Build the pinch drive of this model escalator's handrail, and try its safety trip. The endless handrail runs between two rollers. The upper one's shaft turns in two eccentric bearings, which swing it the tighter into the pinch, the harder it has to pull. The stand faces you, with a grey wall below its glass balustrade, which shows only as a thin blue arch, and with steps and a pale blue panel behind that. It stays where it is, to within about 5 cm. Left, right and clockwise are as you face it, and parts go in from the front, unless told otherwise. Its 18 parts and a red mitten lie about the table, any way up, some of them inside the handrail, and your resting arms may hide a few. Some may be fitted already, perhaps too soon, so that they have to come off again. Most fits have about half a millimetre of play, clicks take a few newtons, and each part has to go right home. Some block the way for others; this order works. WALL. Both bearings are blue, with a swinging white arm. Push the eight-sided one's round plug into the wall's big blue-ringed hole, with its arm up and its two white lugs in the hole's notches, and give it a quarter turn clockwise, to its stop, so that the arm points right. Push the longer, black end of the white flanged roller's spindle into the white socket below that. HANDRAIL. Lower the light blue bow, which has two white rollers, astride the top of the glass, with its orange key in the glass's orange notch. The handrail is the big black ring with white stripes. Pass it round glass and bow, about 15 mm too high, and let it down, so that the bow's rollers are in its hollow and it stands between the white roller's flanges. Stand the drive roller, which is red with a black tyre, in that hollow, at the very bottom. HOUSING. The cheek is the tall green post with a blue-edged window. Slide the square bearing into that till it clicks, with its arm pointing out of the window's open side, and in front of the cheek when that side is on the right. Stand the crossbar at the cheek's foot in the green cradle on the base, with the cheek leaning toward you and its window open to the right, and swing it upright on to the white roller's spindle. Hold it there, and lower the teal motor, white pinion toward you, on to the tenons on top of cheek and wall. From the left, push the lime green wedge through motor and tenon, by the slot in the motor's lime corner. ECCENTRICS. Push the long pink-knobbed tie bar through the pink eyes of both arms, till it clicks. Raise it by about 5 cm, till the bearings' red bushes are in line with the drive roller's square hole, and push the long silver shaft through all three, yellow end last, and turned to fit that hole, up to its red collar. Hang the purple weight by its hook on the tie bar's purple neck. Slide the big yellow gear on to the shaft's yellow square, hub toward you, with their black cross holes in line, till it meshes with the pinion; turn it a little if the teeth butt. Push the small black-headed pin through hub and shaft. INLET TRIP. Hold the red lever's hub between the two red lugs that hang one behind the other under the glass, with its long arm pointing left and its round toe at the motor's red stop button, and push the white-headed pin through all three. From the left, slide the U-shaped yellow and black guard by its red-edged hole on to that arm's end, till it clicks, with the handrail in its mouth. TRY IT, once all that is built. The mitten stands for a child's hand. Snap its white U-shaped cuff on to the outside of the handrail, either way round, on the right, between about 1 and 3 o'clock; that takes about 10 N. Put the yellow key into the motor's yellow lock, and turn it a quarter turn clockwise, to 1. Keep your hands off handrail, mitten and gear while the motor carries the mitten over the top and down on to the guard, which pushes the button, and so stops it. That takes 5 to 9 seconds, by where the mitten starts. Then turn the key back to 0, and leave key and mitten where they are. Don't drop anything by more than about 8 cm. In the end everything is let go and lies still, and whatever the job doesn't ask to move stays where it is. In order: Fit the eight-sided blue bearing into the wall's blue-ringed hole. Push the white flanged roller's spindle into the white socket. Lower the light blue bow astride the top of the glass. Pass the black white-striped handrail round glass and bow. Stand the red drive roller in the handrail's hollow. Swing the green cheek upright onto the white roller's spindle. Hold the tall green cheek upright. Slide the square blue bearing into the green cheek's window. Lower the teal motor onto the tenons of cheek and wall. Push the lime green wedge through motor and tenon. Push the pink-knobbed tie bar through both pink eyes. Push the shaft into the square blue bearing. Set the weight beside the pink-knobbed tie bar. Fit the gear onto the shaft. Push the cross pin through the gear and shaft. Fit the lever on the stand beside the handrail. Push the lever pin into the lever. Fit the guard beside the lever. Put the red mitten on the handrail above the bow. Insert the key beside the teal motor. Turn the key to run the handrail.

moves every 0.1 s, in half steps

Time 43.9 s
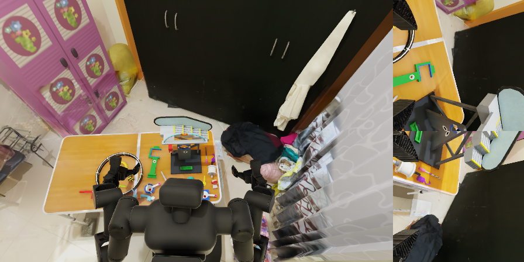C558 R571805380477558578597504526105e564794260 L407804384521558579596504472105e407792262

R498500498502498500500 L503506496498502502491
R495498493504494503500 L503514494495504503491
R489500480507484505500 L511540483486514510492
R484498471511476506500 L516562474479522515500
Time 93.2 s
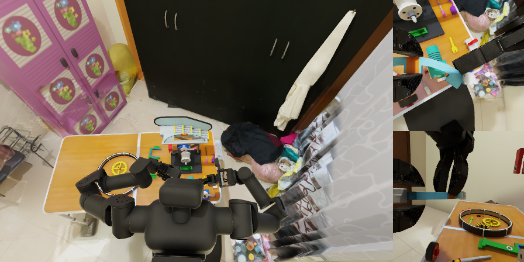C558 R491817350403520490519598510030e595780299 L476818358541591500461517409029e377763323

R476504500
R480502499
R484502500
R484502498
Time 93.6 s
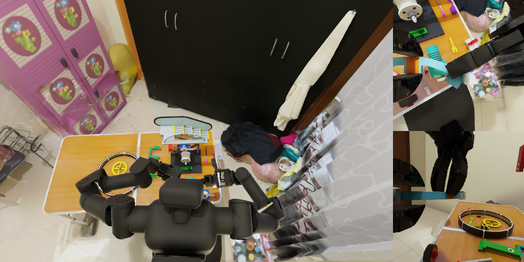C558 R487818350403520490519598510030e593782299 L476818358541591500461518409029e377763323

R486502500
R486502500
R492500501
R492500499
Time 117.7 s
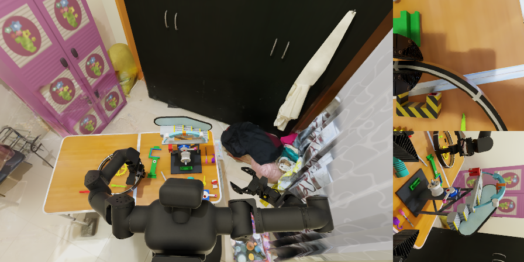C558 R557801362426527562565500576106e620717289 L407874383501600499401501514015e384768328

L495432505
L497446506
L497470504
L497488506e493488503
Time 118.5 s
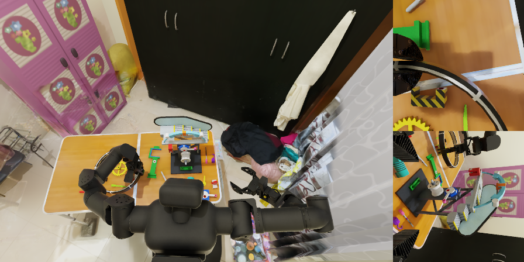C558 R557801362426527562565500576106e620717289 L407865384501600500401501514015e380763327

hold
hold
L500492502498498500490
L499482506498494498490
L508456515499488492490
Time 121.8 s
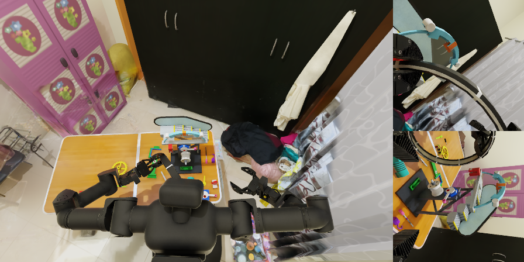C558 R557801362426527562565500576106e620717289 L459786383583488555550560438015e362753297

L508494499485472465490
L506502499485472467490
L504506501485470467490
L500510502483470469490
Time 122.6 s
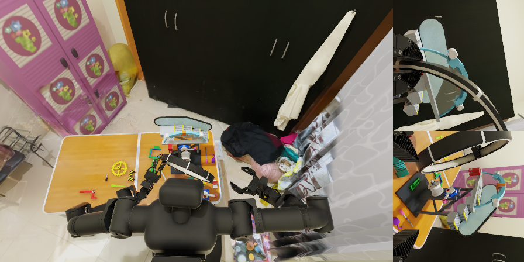C558 R557801362426527562565500576106e620717289 L457791386541477588591519463015e370769289

L484526502480468473490e534546465
L482526501480468475490e534542463
L477522503480468475490
L477518503481470477490
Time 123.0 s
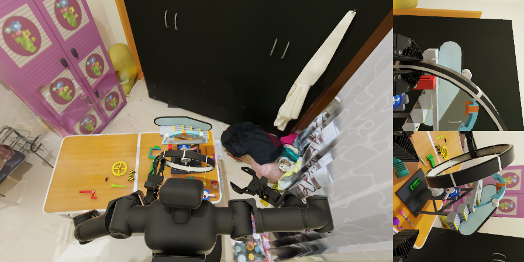C558 R557801362426527562565500576106e620717289 L452796387518485597598501482015e376776284

L480514501481472481490
L485508506482478483490
L489500508486482486490
L492496527491490491490
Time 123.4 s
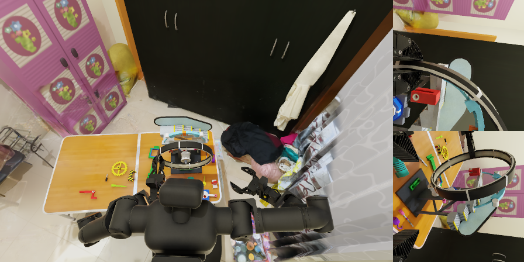C558 R557801362426527562565500576106e620717289 L448799389499498600599488500015e380780282

L497494544497496495490
L497490544
L499492534e515514506
L499494520e512510500
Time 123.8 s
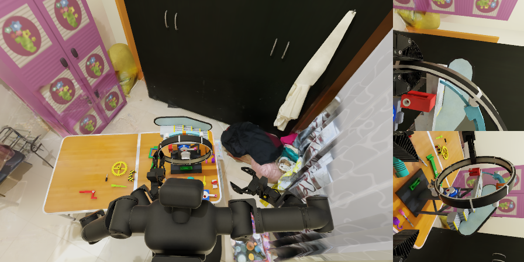C558 R557801362426527562565500576106e620717289 L448799396499498600599488501015e382782284

L496496512
hold
hold
L500496500
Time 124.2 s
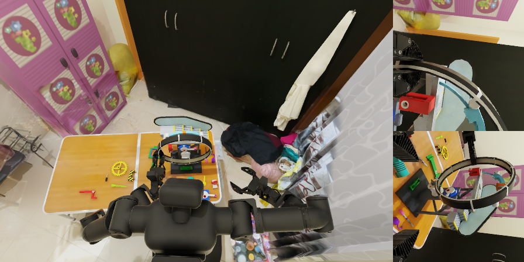C558 R557801362426527562565500576106e620717289 L448799397498498600599488502014e383783284

L500496500
L500496500
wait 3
L500498502
L499498504500502498490
L499498522
L497500536
L498500528
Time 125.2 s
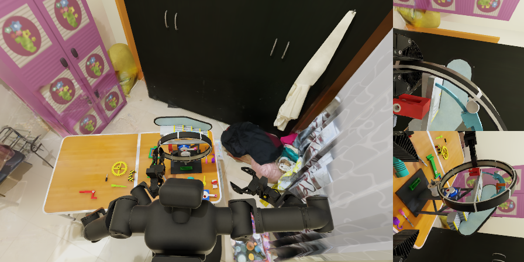C558 R557801362426527562565500576106e620717289 L448798402499498600599486501014e384783286

L498500524
L498504524
L498502526
L499502520
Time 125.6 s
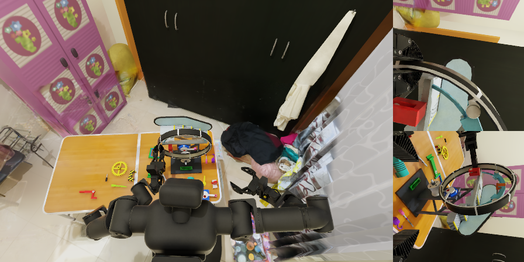C558 R557801362426527562565500576106e620717289 L448798406499498600599486501014e385785289

L498502516
L498502514
L500502512
L500502512
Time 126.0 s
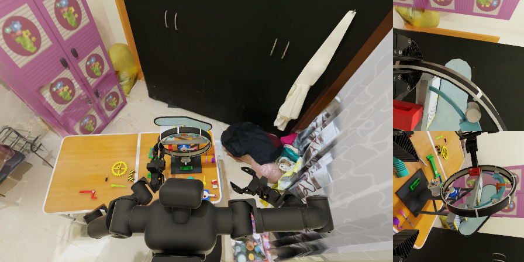C558 R557801362426527562565500576106e620717289 L447798409499498600599486501014e386785290

L498504512
L498504512
L499502508e507506495
Le507504493
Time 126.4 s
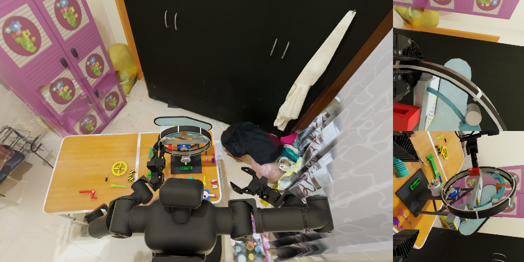C558 R557801362426527562565500576106e620717289 L447798411499498600599486501014e387786290

L498504498
L500504498
hold
hold
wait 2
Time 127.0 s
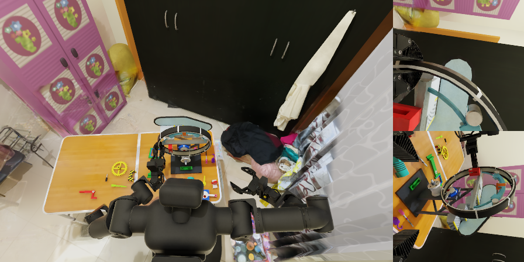C558 R557801362426527562565500576106e620717289 L447798411499498600599486501014e387786290

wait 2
L500504500
L500510500
L500512500
L500512500
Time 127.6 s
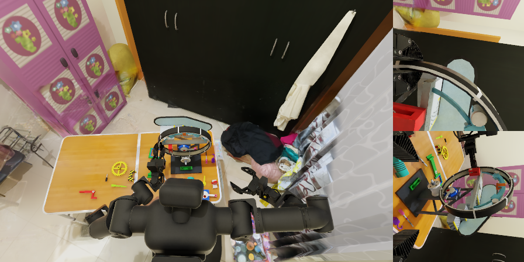C558 R557801362426527562565500576106e620717289 L447800411499498600599487501014e388787290

L500512500
L500508500
L500510500
L500510500
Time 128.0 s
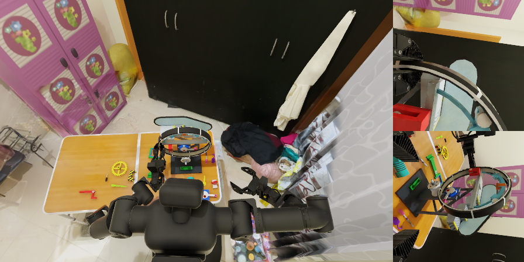C558 R557801362426527562565500576106e620717289 L447802411499498600599487501014e388787289

L500510500
hold
hold
hold
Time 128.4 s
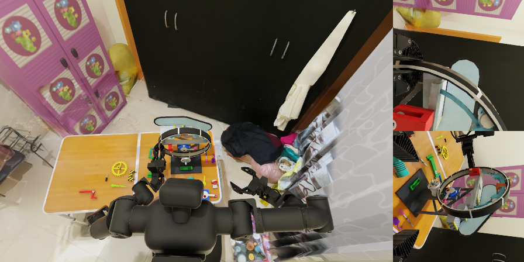C558 R557801362426527562565500576106e620717289 L447803411499498600599487501014e389787289

hold
L500500500500500500524
L500500500500500500524
L500502500500500500520
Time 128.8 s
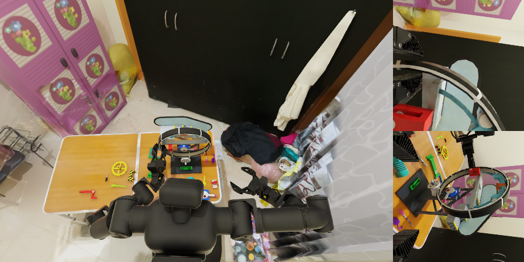C558 R557801362426527562565500576106e620717289 L447802411499498600599486501033e389787289

L500502500500500500508
L500504500
hold
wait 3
L499502494
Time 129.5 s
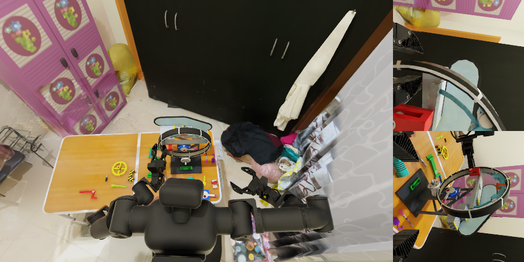C558 R557801362426527562565500576106e620717289 L447803411499498600599486501037e389787289

L500500486
L499502465
L500502447
L501512439496500499540
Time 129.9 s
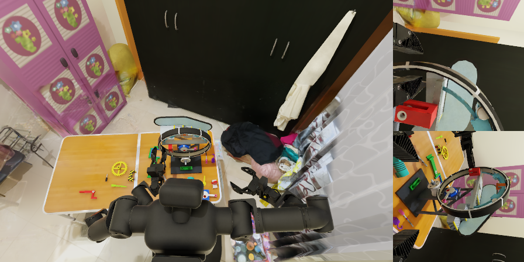C558 R557801362426527562565500576106e620717289 L447803403499498600599486501042e387786285

L503516438496502497540
L506536432491504495540
L505558428485504492528e498490447
L507574418482506487517e503490440
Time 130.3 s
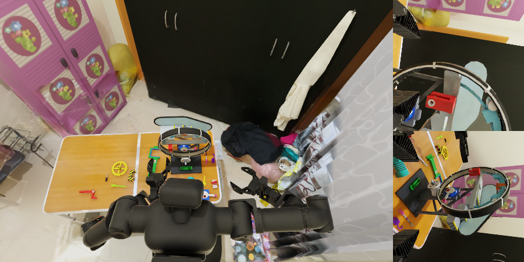C558 R557801362426527562565500576106e620717289 L449811389502504600598481499088e385784277

L505584412480506485508
L507594404478506486500
L508600396476508486500
L508602394476508484500
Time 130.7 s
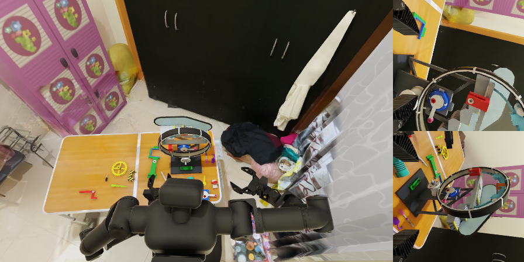C558 R557801362426527562565500576106e620717289 L451829370509518598595470497094e386781266

L508600394476508484500e514488446
L508600392476508486500e518490446
L502600393476506486500
L505594400476506486500
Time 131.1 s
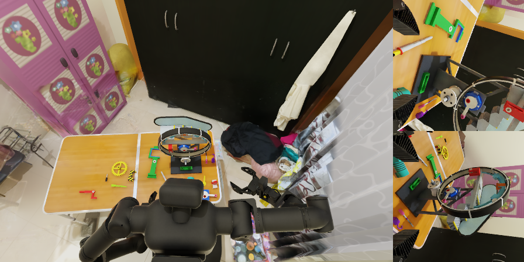C558 R557801362426527562565500576106e620717289 L453849349518533593591459497094e389779258

L507590402478506486500
L507576416481504489500
L506568424483504491500
L503544452489504492500
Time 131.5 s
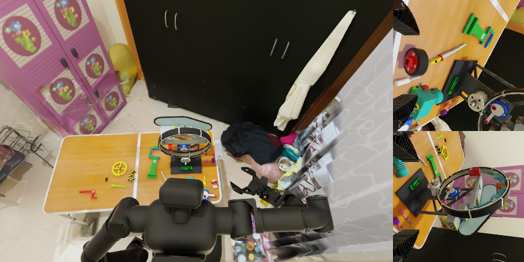C558 R557801362426527562565500576106e620717289 L454864333524542587587451499094e392780254

L500526472494502497500e511498483
L498508490e510498485
L497504495
L496502499
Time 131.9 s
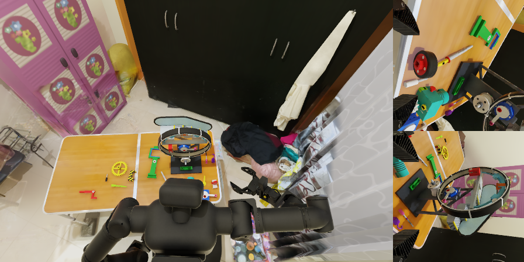C558 R557801362426527562565500576106e620717289 L454866331525543587587450500094e393779252

hold
hold
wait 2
L504506515
L510514530
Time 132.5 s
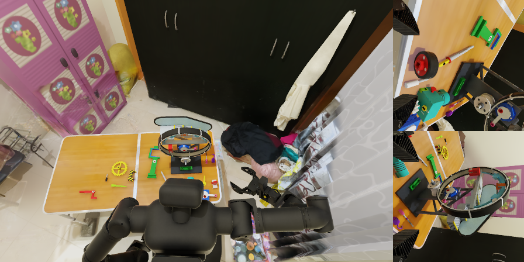C558 R557801362426527562565500576106e620717289 L455867332525543586587450500094e394780252

L514522553
L517528563
L509516546
L507510533
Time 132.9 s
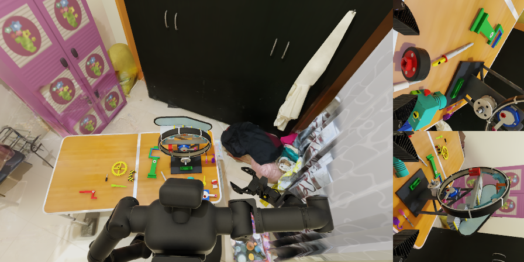C558 R557801362426527562565500576106e620717289 L458871341525543587587450500094e397785256

L509518534
L507512533
L503506523
L500504510
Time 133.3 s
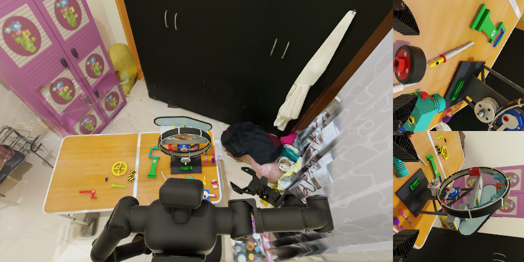C558 R557801362426527562565500576106e620717289 L459874346525543587587450500094e399787259

L501502506
L499500504500500500460
L500500502500500500460
L500500502500500500460
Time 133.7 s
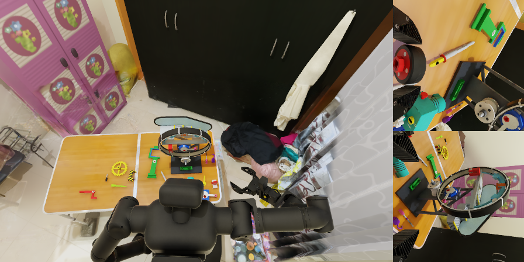C558 R557801362426527562565500576106e620717289 L459874346525543587587450500066e399787259

L499500504500500500460
L499498504500500500460
L500498502500500500460e503498492
L500498502500500500460e505498493
